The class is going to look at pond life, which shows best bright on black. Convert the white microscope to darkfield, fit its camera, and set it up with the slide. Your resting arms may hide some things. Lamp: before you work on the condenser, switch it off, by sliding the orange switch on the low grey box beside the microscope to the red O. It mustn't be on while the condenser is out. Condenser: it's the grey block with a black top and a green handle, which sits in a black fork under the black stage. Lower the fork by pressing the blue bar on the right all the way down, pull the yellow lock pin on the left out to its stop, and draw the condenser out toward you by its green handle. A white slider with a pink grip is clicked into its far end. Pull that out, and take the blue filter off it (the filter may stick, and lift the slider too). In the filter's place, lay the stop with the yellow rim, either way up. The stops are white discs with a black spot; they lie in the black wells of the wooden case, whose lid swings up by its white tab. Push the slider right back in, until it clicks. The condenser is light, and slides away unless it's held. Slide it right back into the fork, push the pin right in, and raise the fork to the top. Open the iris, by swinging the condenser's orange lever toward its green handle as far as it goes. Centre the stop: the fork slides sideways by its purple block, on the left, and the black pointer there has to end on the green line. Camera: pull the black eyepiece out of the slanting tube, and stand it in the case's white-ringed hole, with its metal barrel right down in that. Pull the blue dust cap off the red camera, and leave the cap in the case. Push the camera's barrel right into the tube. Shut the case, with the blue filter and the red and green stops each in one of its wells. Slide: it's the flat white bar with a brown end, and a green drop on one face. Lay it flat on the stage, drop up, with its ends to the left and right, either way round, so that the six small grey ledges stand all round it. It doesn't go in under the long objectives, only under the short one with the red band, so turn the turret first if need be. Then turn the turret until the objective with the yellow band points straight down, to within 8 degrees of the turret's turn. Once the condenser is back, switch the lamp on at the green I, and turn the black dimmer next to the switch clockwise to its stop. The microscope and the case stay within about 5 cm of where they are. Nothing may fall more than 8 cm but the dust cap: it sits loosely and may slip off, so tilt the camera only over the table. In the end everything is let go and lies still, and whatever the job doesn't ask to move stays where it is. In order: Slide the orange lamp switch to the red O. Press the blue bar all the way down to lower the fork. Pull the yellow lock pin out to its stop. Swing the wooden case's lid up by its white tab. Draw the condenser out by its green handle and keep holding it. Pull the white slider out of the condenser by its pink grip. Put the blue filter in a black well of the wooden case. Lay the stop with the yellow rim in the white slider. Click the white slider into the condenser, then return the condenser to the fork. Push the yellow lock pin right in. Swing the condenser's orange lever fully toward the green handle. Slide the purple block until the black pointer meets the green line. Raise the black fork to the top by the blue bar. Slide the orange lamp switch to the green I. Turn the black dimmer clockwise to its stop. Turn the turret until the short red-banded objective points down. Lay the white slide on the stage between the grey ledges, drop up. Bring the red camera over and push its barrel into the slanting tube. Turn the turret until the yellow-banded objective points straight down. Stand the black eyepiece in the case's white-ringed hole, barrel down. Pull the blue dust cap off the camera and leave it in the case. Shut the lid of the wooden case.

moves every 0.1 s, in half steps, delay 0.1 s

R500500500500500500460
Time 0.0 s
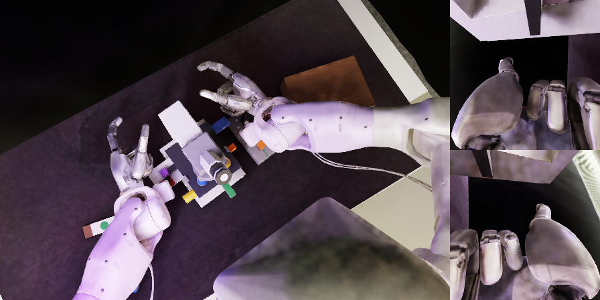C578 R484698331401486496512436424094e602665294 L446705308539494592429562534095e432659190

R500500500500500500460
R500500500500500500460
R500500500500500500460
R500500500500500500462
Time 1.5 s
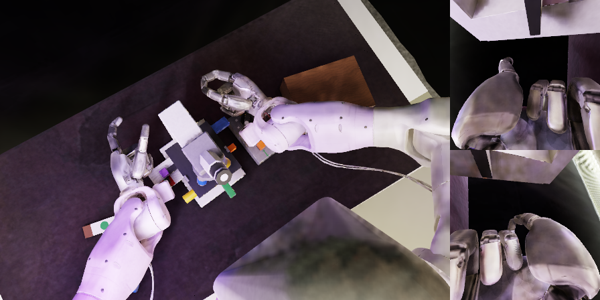C578 R484698331401487495512437423000e602665294 L446705308539494592429562534095e432659190

R493486468504482498500e514506490
R493486461508480496500e517508490
R497488456512476494500e519510487
R501490454517474490500e523510485
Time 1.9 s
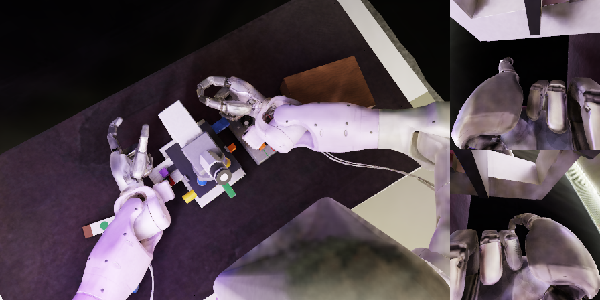C578 R482694322403491478523442422000e606666292 L446705308539494592429562534095e432659190

R505496455520474485500e526508484
R512502459522476479500e526506484
R519510467526478477500e527506482
R523516477528482474500e527506482
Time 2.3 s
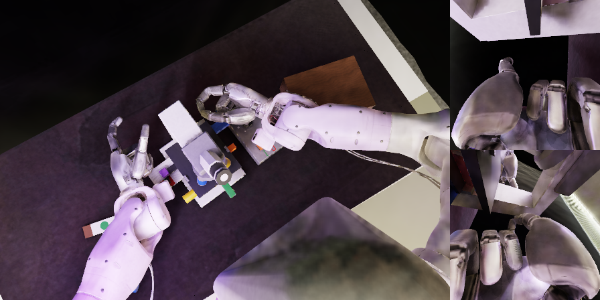C578 R484694314408507462530450418000e611668289 L446705308539494592429562534095e432659190

R530522489532486469500e526504484
R534526500533490467500e526500484
R537526509532494469500e525500486
R540524516529498469500e522500486
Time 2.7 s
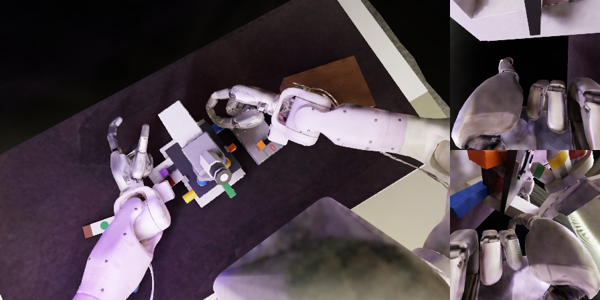C578 R490699312417537459528464411000e616668286 L446705308539494592429562534095e432659190

R538522522527500472500e518498488
R533518523523502477500e514498490
R526512518517502483500e510500492
R516506512510502490500e506500495
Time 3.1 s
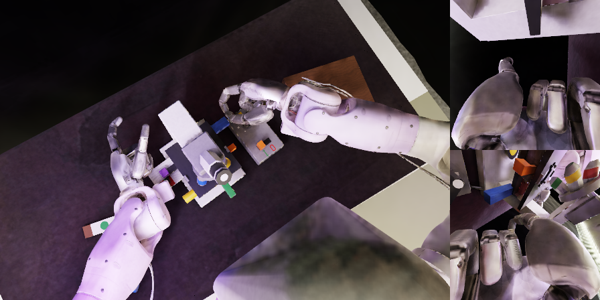C578 R498703317427560469522478405000e620668283 L446705308539494592429562534095e432659190

R507502505e503500500
hold
hold
hold
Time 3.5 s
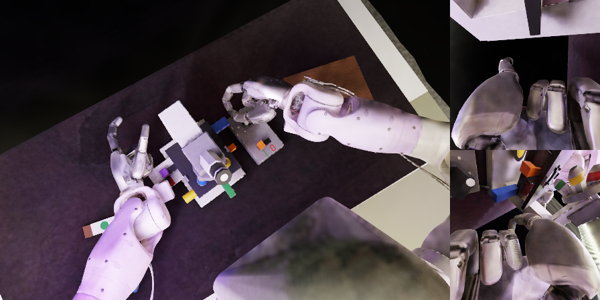C578 R499703318427562471521479404000e621668283 L446705308539494592429562534095e432659190

hold
R503506492501498498500e502502497
R514522473506492492500e509508487
R528538454512488484500e518512474
R540550440517484480500e528514464
R548554436520484475500e532514459
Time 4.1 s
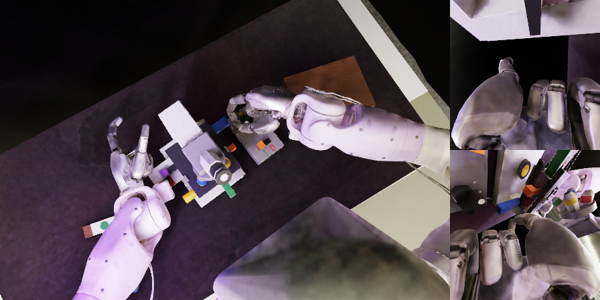C578 R503709311435570471526484405000e623670279 L446705308539494592429562534095e432659190

R551550438521484473500e533510457
R550540450519486477500e530504460
R543530464515490482500e525500468
R527518480511494488500e515500482
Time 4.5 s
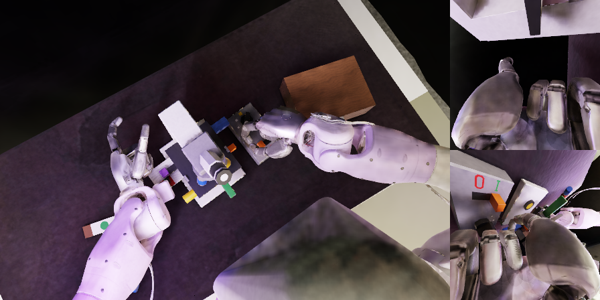C578 R513718299451584476534493406000e629672271 L446705308539494592429562534095e432659190

R510508492503498495500e506500492
hold
hold
hold
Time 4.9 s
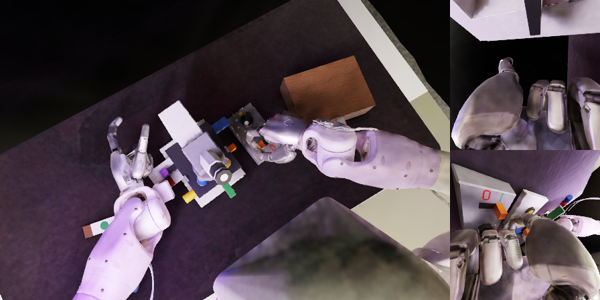C578 R516720298455587478536495407000e631672269 L446705308539494592429562534095e432659190

hold
R500510500
R497520500
R496520499
R496516499
R497512500
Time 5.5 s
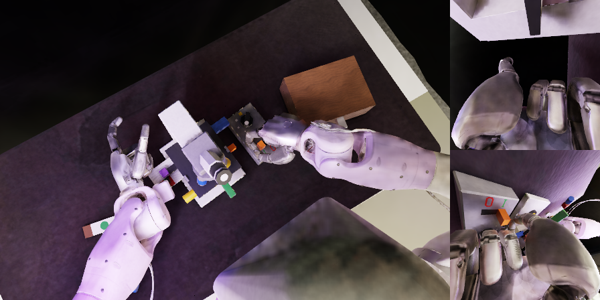C578 R515724297455587478535494407000e630673268 L446705308539494592429562534095e432659190

R504506505
R509500509
R510500507
R508500506e506502492
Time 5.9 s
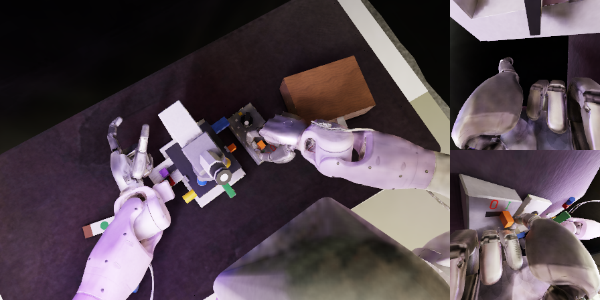C578 R516725298455587478535494407000e630673268 L446705308539494592429562534095e432659190

R508500506e504502491
R508500506
R507500507
R505500506
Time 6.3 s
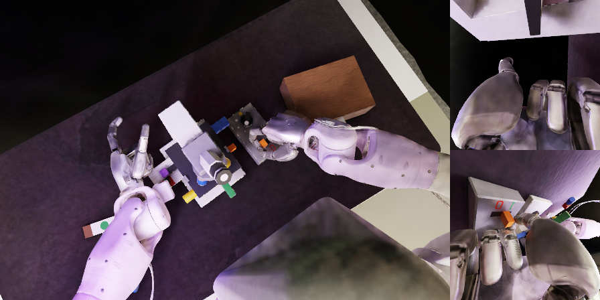C578 R518725300455587478536494407000e631673267 L446705308539494592429562534095e432659190

R507500505
R507500505
R507500505
R507500505
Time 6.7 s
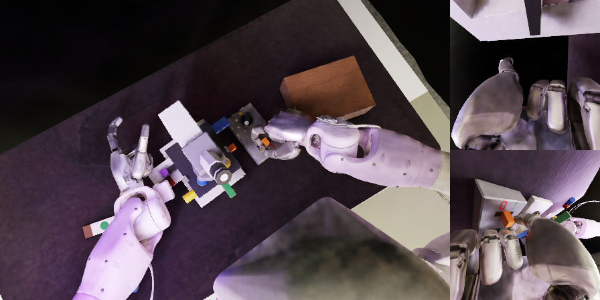C578 R519725301455587478535494407000e632672267 L446705308539494592429562534095e432659190

R505500506
R505498506
R505498503
R505500503
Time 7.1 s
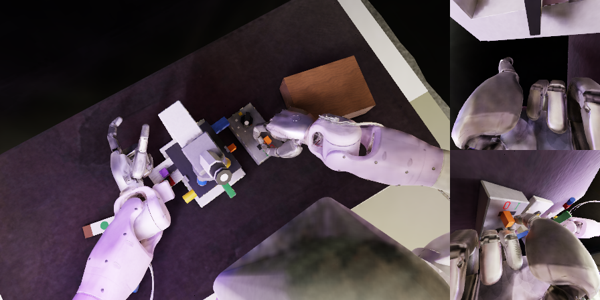C578 R520725302455587478535494407000e633671268 L446705308539494592429562534095e432659190

R507500505
R505500503
hold
hold
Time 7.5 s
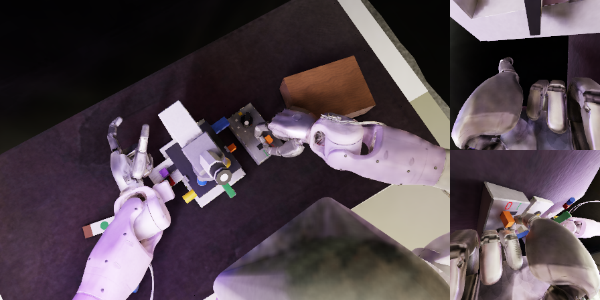C578 R521725302455586477536494407000e633670268 L446705308539494592429562534095e432659190

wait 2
R502488501
R503476500
R504472501
R504472501
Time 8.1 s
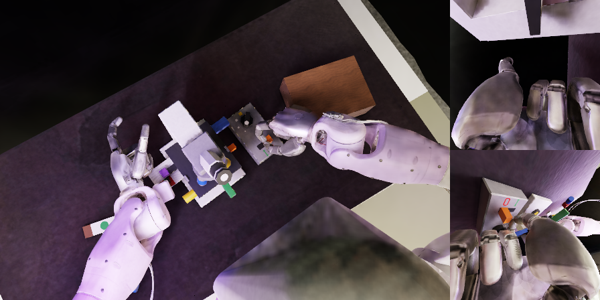C578 R522722302455586478535495407000e634668268 L446705308539494592429562534095e432659190

R503482500
R501494498
hold
hold
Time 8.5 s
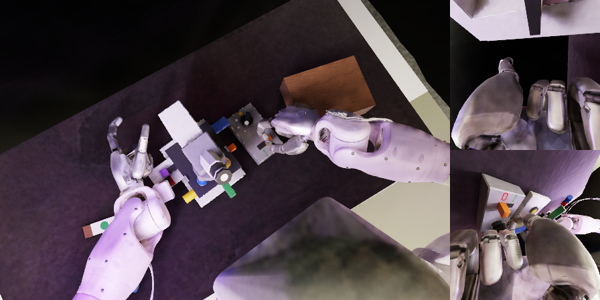C578 R522719302455587478535495407000e634667269 L446705308539494592429562534095e432659190

hold
R488496506503496502500e493510500
R460490528510488507500e468536504
R428480547518476510500e436562511
R404470550519468511500e409572519
R396466539516468509500e394564526
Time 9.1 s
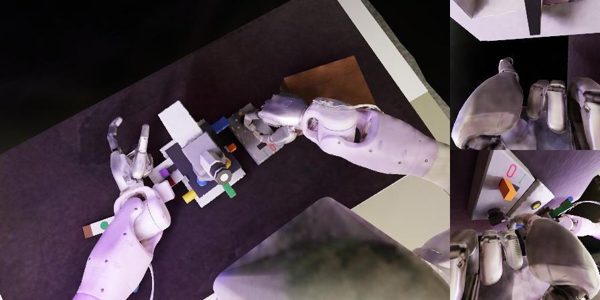C578 R512716309454586480547505412000e626675271 L446705308539494592429562534095e432659190

R407468525511472505500e400544527
R439476511506480502500e432522520
R474488502502492501500e471508509
R496498499
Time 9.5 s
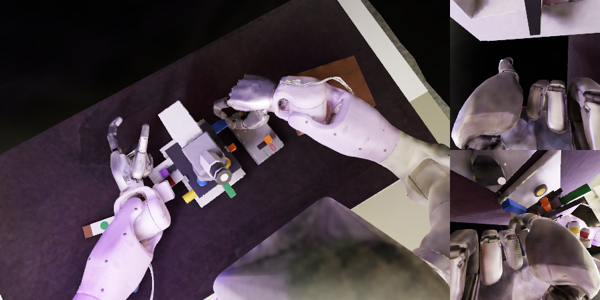C578 R497711314455587479561512422000e609683275 L446705308539494592429562534095e432659190

hold
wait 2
R496506499
R492514497
R492518494
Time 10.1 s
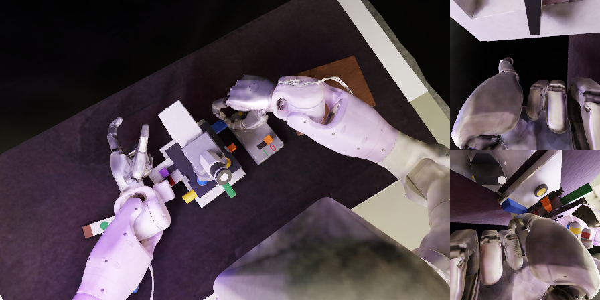C578 R496712314455587478561512422000e609684275 L446705308539494592429562534095e432659190

R493518495
R495512497
R498510499
R498512499
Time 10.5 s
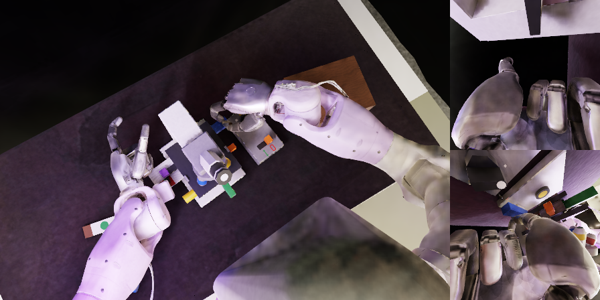C578 R495715313455587478561512422000e608684275 L446705308539494592429562534095e432659190

R498514499e501494508
R498512499e503492510
R500510503
R500510503
